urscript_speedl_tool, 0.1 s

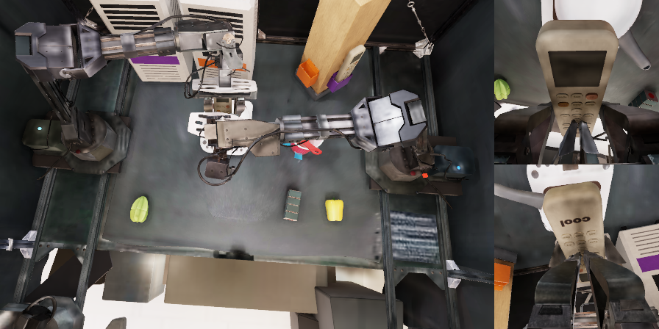R -53 662 284, -7 89 46, -98 -15 15, 0. L -57 684 295, -6 88 -46, 99 10 6, 45. Camera 873, 1 97 26, 100 -1 0

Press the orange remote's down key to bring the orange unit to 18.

speedl(in_tool([-0.041, -0.001, -0.098, -0.02, 0.01, 0.02]), a=5) # right
rq_move(255) # right
speedl(in_tool([-0.007, 0.001, 0.000, 0.00, -0.03, 0.00]), a=5) # left
rq_move(255) # left
